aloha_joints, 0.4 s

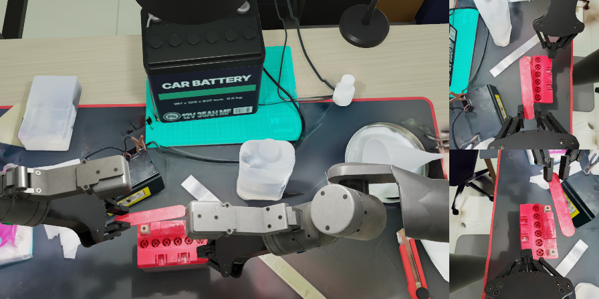R joints 83 44 -115 -121 62 22 9, 249 53 109, -3 71 -71, 100 5 0, 0. L joints 61 98 -46 -126 -51 31 -44, 292 168 155, 6 -57 -82, -99 -16 4, 16. Camera 121 22 823, 38 -1 -92, -2 -100 0
[1.059, 1.716, -0.805, -2.204, -0.884, 0.533, -0.772, 0.23, 1.456, 0.770, -2.011, -2.115, 1.075, 0.389, 0.161, 0.00]

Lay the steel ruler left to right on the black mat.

[0.987, 1.666, -0.862, -2.155, -0.948, 0.653, -0.794, 0.02, 1.481, 0.836, -1.995, -2.181, 1.145, 0.467, 0.089, 0.00]
